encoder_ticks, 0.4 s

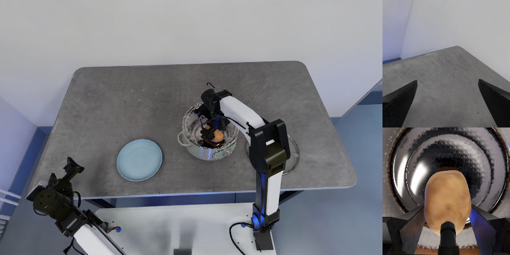R joints 23 112 91 -65 0 -20, 354 -156 80, 1 0 -100, 68 -73 0, 56. L joints 50 5 4 -11 25 -24, 198 423 153, 88 42 -22, 48 -75 46, 88. Camera -91 -46 867, 52 -1 -85, -4 -100 -1
2312,3328,3079,1313,2053,1815,56,2621,2100,2091,1925,2332,1778,88

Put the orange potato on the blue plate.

2341,3262,3224,1175,2057,1839,16,2621,2100,2091,1925,2332,1778,88
